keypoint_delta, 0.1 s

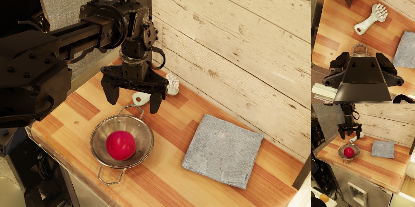R -32 537 410, -2 100 -3, 97 1 -26, 56. Camera 610, 0 80 60, 100 0 0

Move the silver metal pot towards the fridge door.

R490508515503500501504498505
